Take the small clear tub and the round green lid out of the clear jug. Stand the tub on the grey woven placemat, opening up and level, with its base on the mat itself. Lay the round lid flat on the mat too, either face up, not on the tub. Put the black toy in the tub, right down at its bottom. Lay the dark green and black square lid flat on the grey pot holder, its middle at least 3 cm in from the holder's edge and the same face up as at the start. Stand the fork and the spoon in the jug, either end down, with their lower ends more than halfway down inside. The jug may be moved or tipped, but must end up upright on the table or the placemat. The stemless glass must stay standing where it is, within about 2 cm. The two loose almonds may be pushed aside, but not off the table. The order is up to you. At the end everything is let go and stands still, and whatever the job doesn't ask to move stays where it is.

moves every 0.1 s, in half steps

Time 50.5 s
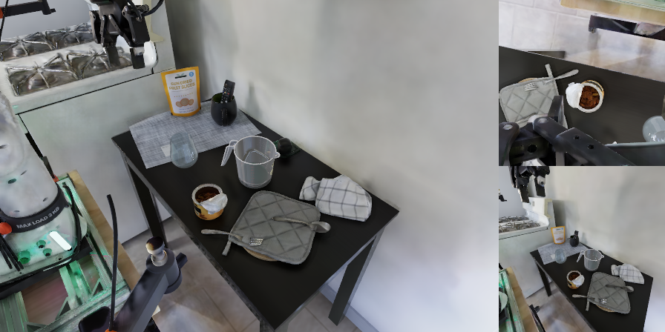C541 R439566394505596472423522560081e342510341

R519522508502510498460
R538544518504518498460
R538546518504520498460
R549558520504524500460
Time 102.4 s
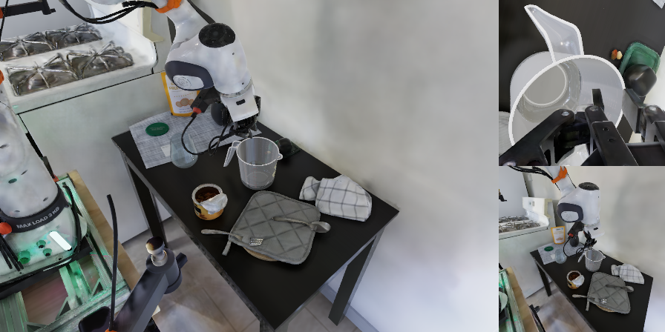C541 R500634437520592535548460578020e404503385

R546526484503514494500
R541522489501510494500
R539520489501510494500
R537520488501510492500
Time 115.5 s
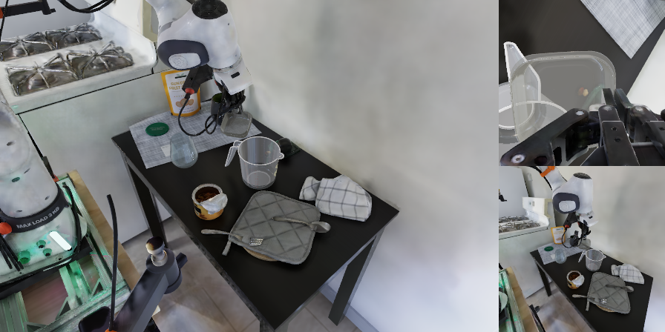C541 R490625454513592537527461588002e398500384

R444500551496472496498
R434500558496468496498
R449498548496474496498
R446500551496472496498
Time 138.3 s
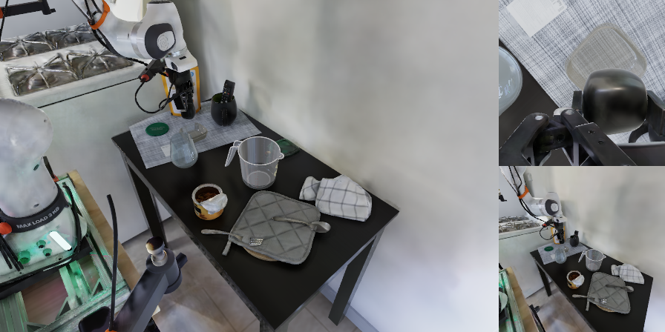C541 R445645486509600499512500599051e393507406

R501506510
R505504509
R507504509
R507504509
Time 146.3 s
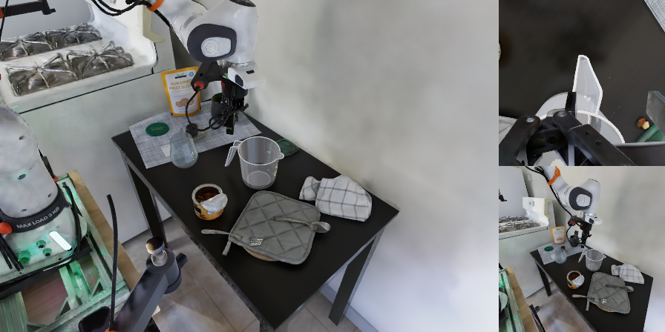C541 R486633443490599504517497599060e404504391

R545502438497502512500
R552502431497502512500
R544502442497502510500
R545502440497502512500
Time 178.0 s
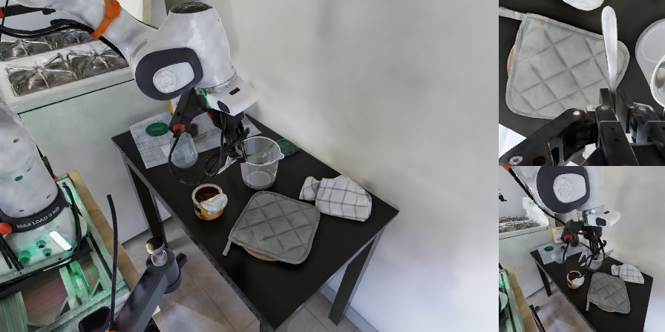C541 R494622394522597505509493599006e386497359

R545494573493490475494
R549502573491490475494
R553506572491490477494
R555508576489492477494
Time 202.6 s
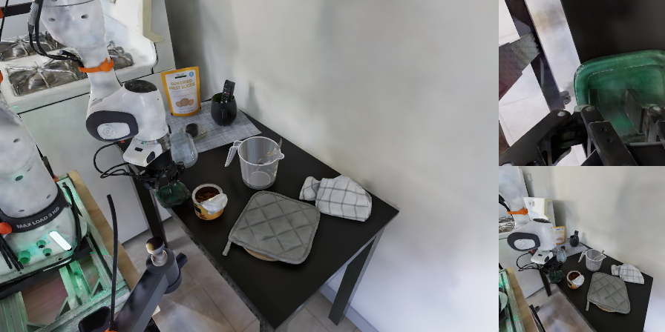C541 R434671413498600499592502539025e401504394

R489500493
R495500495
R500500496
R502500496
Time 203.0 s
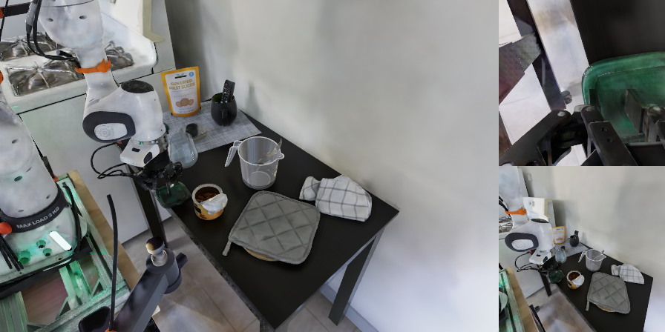C541 R433672413498600499592502540025e401504394

R502500496
R502500496
hold
hold
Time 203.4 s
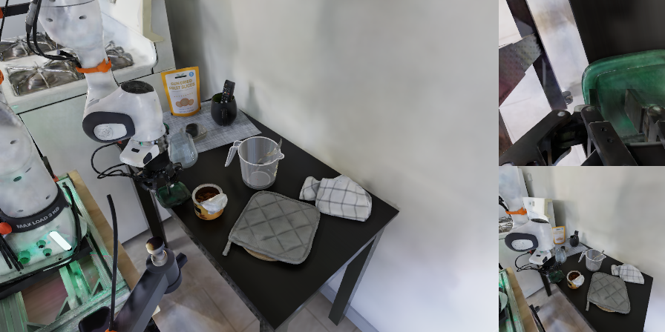C541 R433672413498600499592502538025e401504393

hold
hold
hold
R504482502500498500521
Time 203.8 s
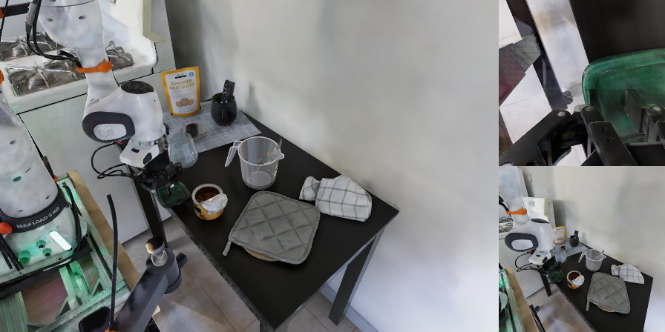C541 R433671412499600499593502538025e401504393

R504464504500498500521
R502458502502486504519
R492456503507476509511
R486464498514466514500
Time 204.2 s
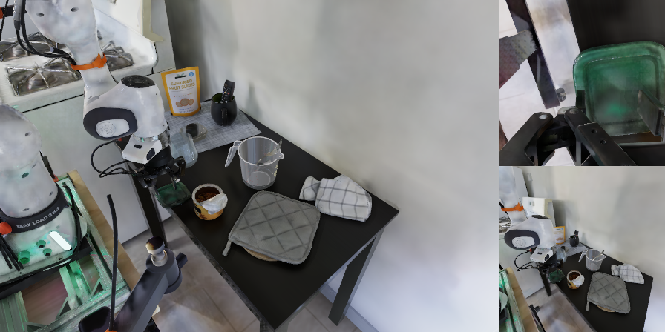C541 R435667412499600500589501545046e397501389

R489470491516456518500
R492476487518452518500
R496480486518450518500
R499482488523452509500
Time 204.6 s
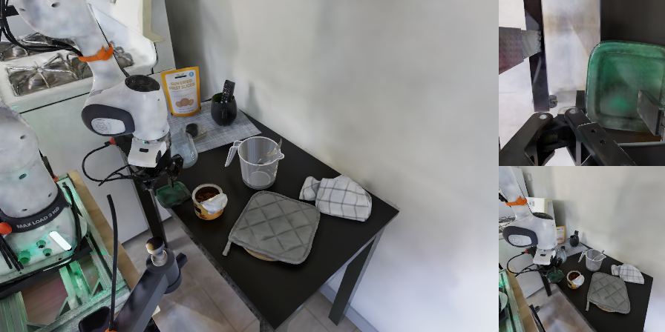C541 R434664409492599507576502565046e394499382

R503484488528454501500
R503486488534456496500
R502488484536456494500
R500488484537456492500
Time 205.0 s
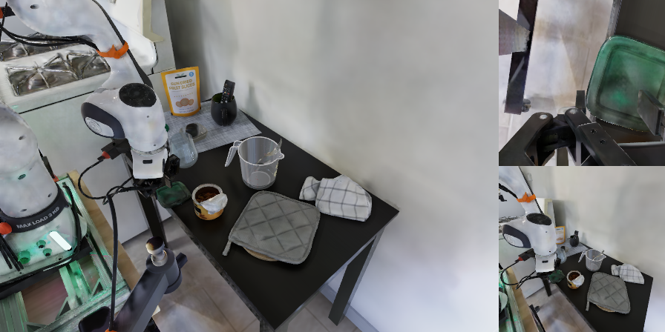C541 R435662406491598519560490579046e393499378

R502488486537456490500
R504488485537456490500
R506490485539456489500
R508492483539458489500
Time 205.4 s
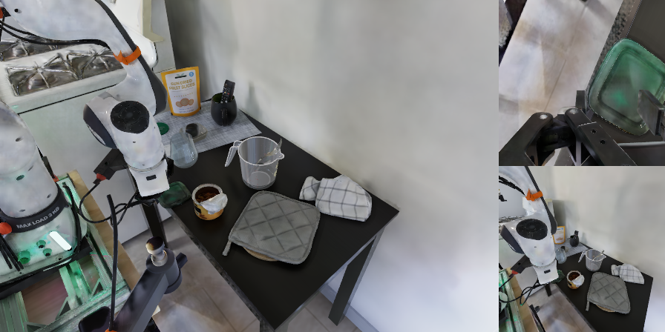C541 R435661403491594531542475587046e393498375

R510494483539460487500
R512498482537460488500
R516500482537460488500
R520506478535460488500
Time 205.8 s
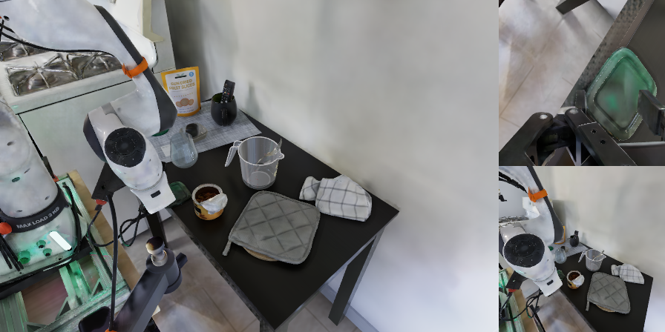C541 R434660400489586549518453586046e395498371

R519514472533458488500
R518520464531456490500
R515524460529454491500
R513526456527454493500
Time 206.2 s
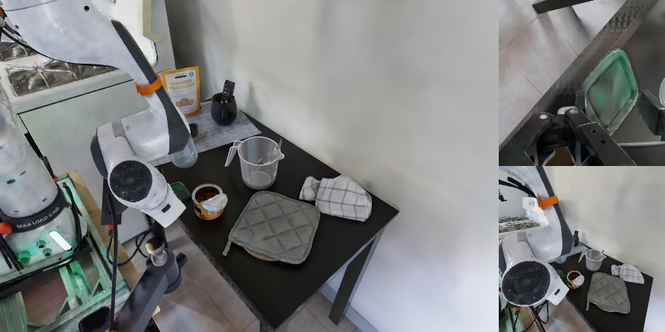C541 R436660398485577562497437578046e403501372

R511528454527454493500
R507528459526456495500
R503530461524458495500
R499534474514468500500
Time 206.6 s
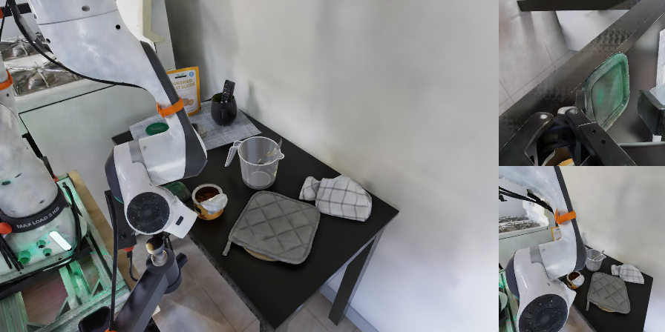C541 R437661395478569569478428565046e414506376

R494540485506478503500
R490542499501484508500
R489540509499490508500
R492538515499494506500
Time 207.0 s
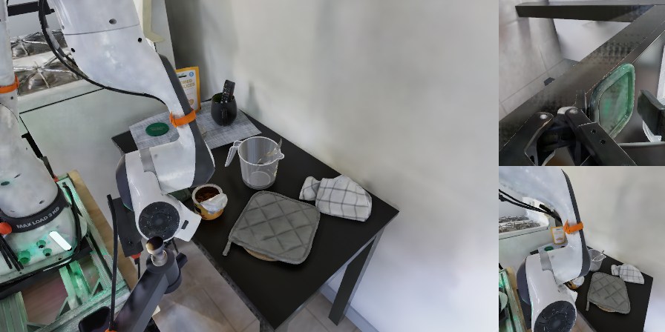C541 R436665396474567569473426562046e420509379

R494536515499496506500
R497532510499498506500
R499530506
R498528504
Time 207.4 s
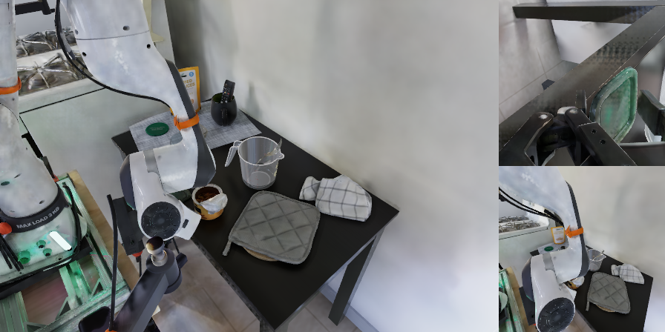C541 R435668399473567569473426561046e423512382

R498526504
R498526504
R500526504
R502524500
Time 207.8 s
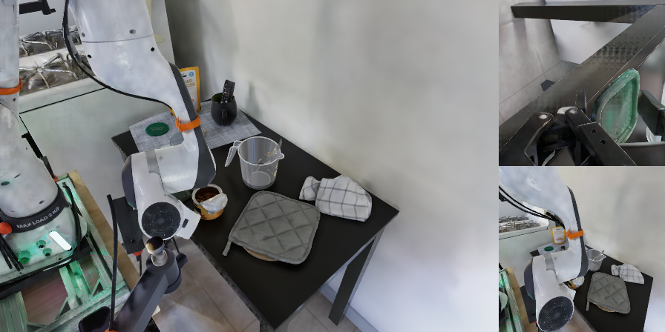C541 R434670401473567570473425561046e424513383

R502520496
R501518494
R503516492
R503514494
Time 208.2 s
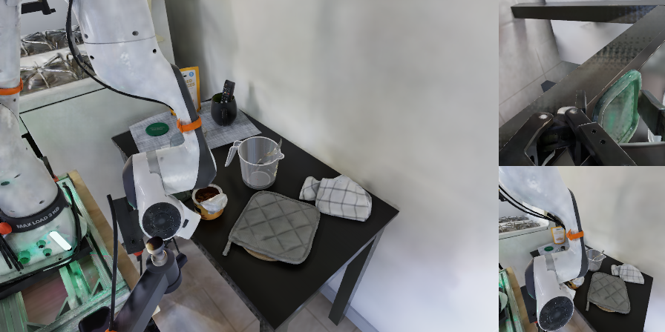C541 R434670401473567569473425561046e425514384

R503514494
R501514494
R500510496
R498506498
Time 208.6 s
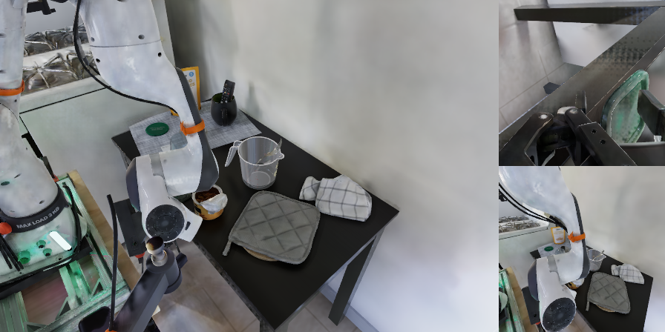C541 R434672400471567569474426562046e427515385

hold
hold
R500494500
R502494500
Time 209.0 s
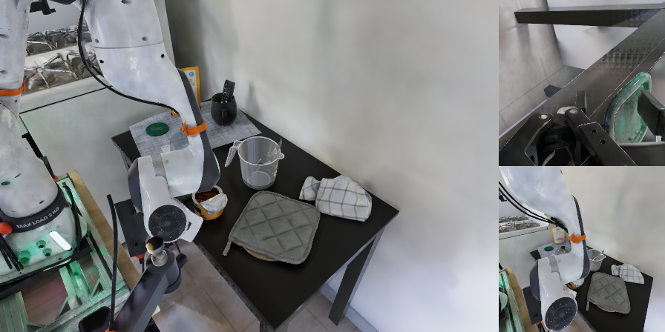C541 R434673401470567568474426562046e428516386

R502494498
R500494500
R500494500
R500494500
R498494500
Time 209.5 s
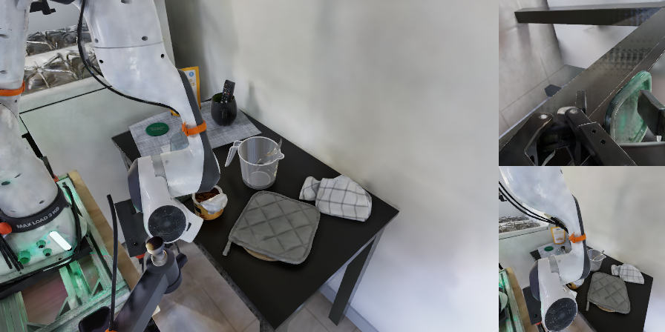C541 R434673400471567568475426562046e427516386

R500494504500500500486
R501496508500500500486
R501496508500500500488
R499498510
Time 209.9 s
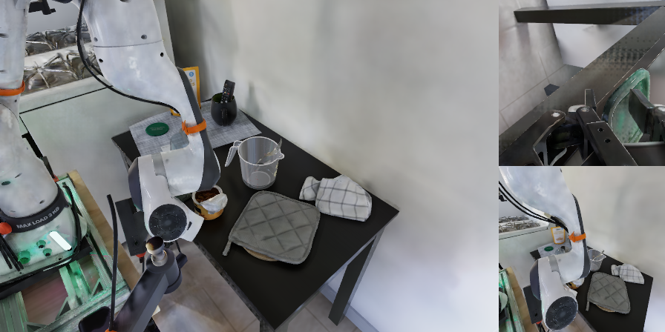C541 R435672401471567568475426562031e427516386

R499498508
R499498506
R500500504
hold
hold
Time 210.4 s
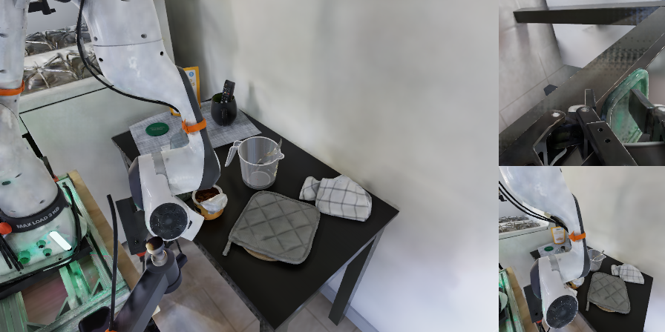C541 R435672401471567568475426562031e427516386

R500500502500500498468
R500500502500500498468
R498500502500500498470
R498500502500500498479
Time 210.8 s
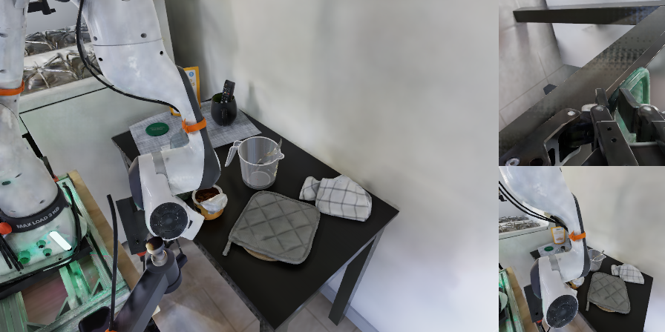C541 R435672402471567568475426562012e427516386

R498500502500500498487
R498502500500500500488
R498504498500500500489
R498506496
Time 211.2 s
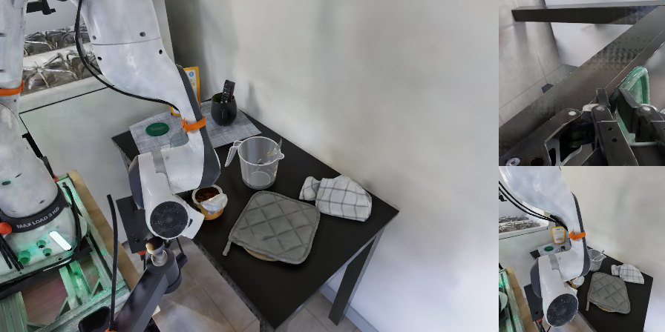C541 R435672402471567569474425561011e426515386

R498506496
R498506496
R498506496
R500504496
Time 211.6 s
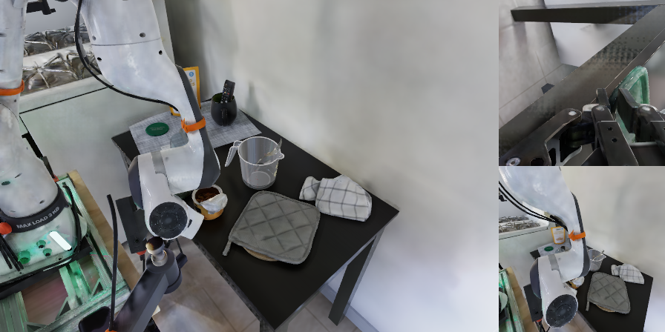C541 R435672402471566569475425561011e426515385

R500504496
R500504496
R500504496
R500504496
R500504496
R500504496
R500504496
R500504496
R500504496
R500504496
R500504496
R500504496
R502482498
R504458500
R516426502
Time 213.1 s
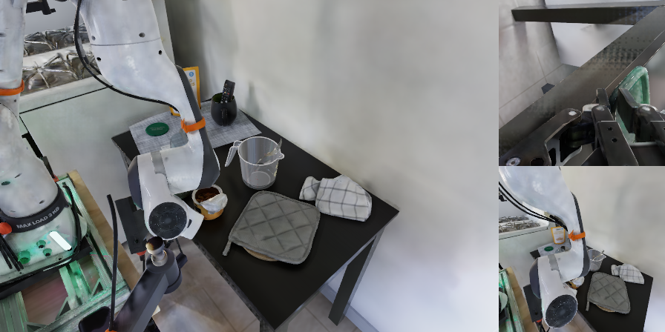C541 R435671402471567568474426561011e425514384

R527392505500504500490
R544356513504508502490
R553330524508512501490
R538358528508510501490
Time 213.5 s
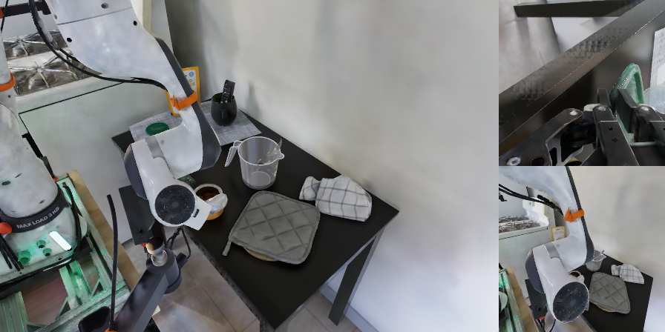C541 R442658400472568568475427563010e414506377

R545358523512512503490
R550360514513512505490
R562380499513512507490
R571396488513510509490
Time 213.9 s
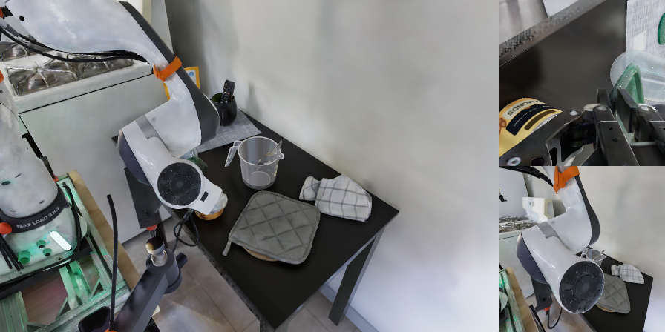C541 R452644400478567571477426563009e402500369

R576414477513508509490
R552438482511504511490
R552458476509504511490
R555474469510502513491
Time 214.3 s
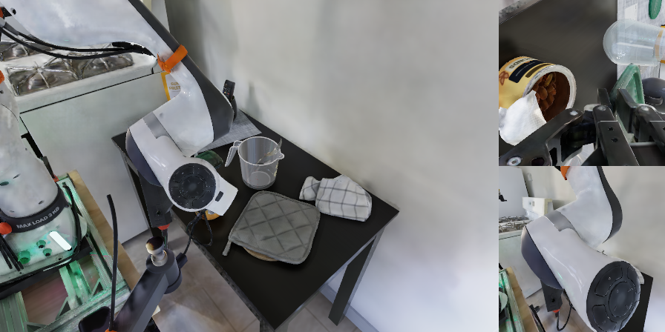C541 R463638396482565574479424562009e403501368

R566482462510502513491
R555484469510502513491
R563486468509502511491
R569486468511502509491
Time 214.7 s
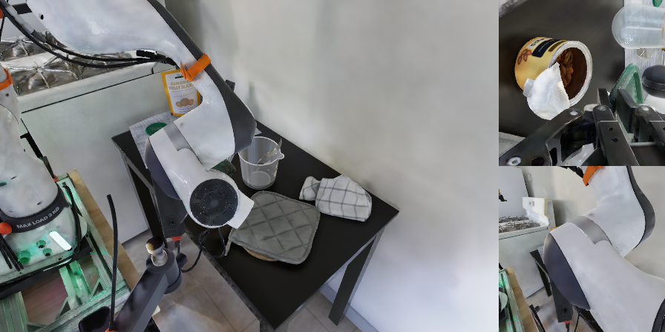C541 R470638390482564575482423562009e411504370

R580484464513504509491
R563482472513502507491
R565490472513502507491
R569498472513502507491
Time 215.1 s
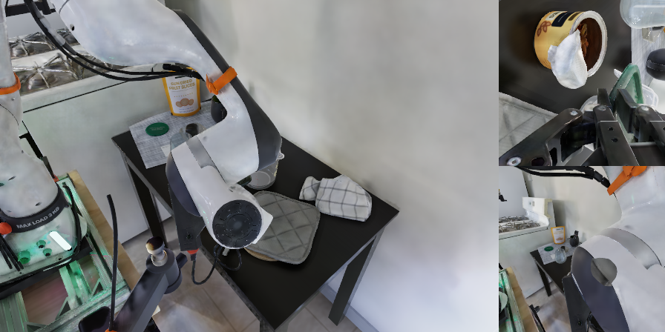C541 R481640383484563576485422561009e421510372

R579500469513502507491
R564498478511502507491
R564508480513502507491
R564516482513502507491
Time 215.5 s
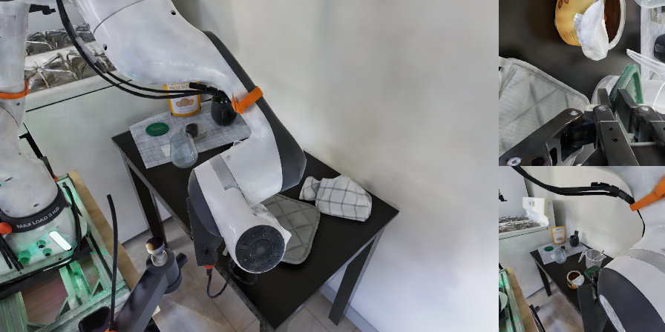C541 R490644378486561578488421560009e431517372

R572524479513502507491
R559514485513500505491
R557522485513500505491
R557524489513500505491
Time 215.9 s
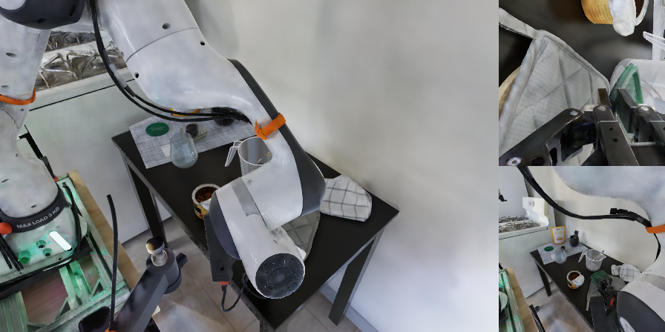C541 R498652374488560579490420559009e439525370

R553520492513502505491
R551518492513500505491
R546512495513500505491
R540502497513500505491
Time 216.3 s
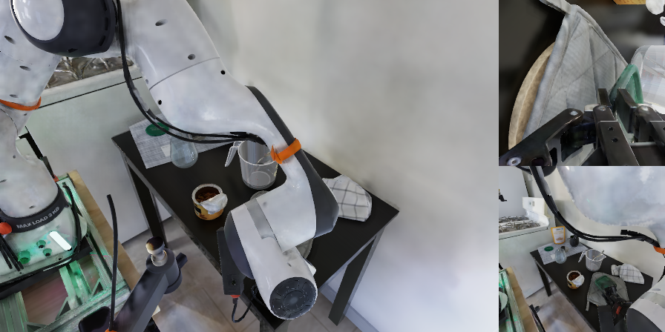C541 R504660372489559580491419558009e446533368

R536496498513500505491
R530490500511500505491
R527486503510500503491
R521478506510498503491
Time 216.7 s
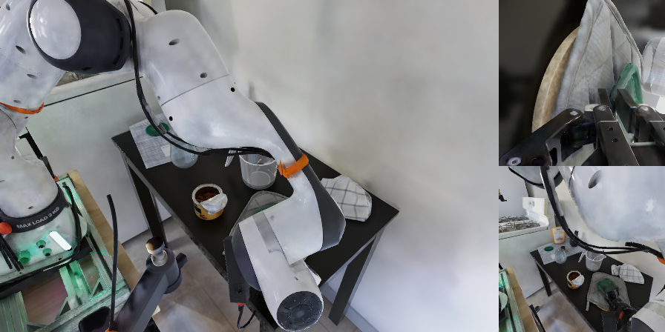C541 R507664370490558581492419558009e449538367

R517476508510498503491
R515476508510498503491
R513478509508498503491
R511478509508498503491
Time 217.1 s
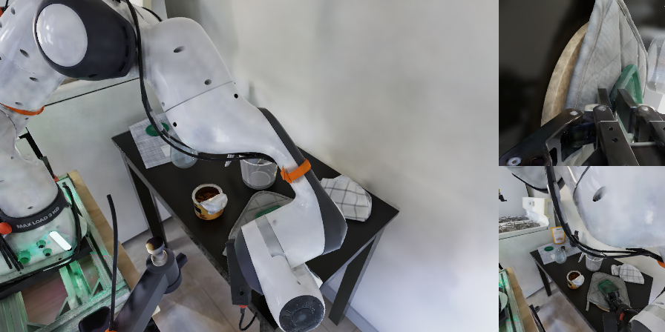C541 R508666370490558581492418557009e450540366

R511480507508498503491
R511478507508498503491
R511478507508498503491
R511478507508498503491
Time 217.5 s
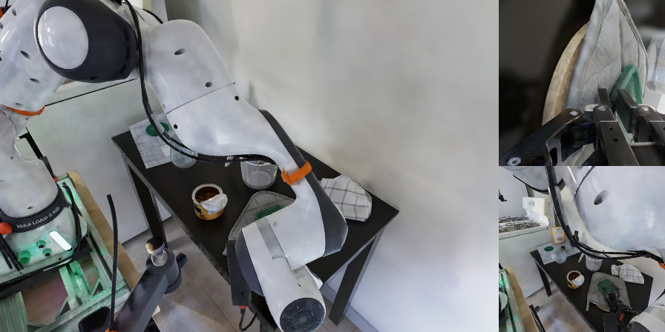C541 R508666370490557581493418557009e450541366

R511478507506498503491
R511478507506498503491
R511478509506498503491
R509478507506498503491
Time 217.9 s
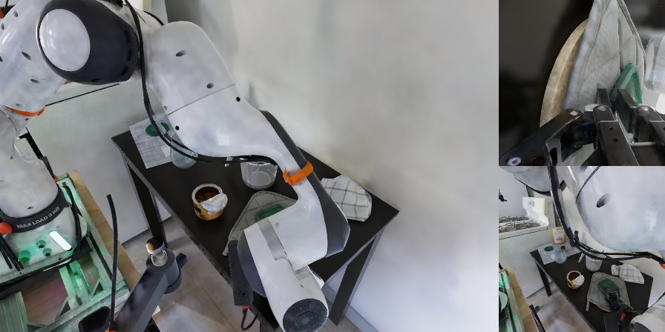C541 R509666371489556582492417555009e450542366

R507480505
R502484502
R500488500
R498492500
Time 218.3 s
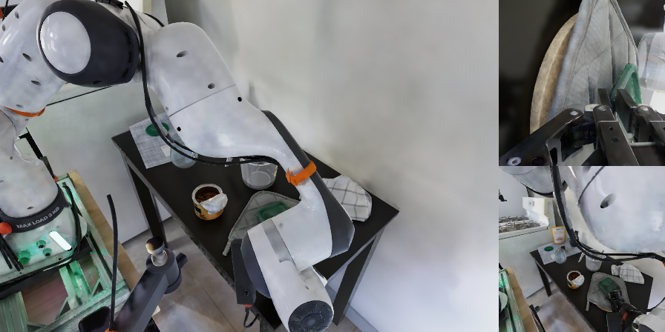C541 R510664371488554583493416554009e450542365

R496496500
R496496500
R496498500
R496498500
R496498500
R496498500
R496498500
R496498500
R496498500
R496498500
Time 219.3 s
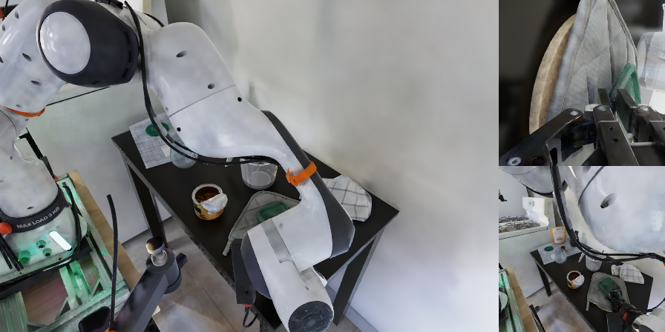C541 R510664371488554583493416554009e450542365

R496500498498500500519
R498500498498500500519
R500502496500500500519
R499504494500500500511
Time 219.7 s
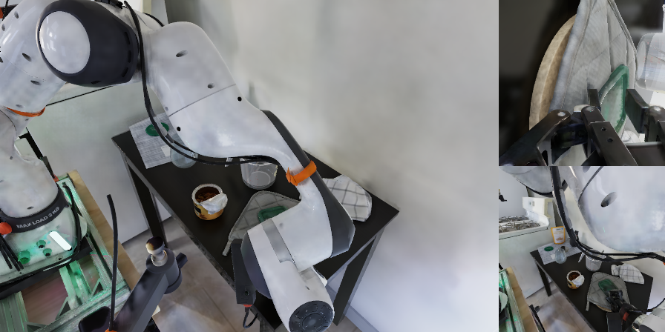C541 R509663371488554583493416554026e450542365

R500504482
R503504471
R506502463
R507498459
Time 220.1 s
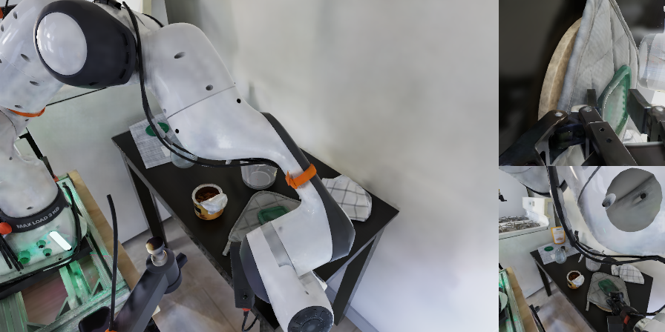C541 R509663368488554583494416554028e450542363

R510468448
R513440440
R515422440
R516412444
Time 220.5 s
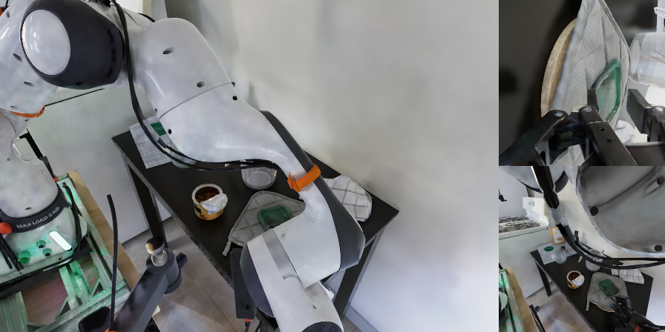C541 R510656361488554583493416554028e449540360

R513420456
R508434467
R507450475
R506462479
